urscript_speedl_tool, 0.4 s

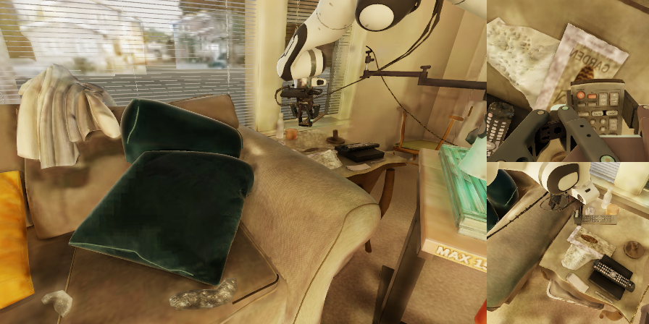R 290 305 1086, 15 99 3, -72 9 69, 49. Camera 462, 0 42 91, 100 0 0

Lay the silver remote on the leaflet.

speedl(in_tool([-0.022, 0.004, 0.133, -0.07, 0.13, 0.48]), a=5)
rq_move(227)
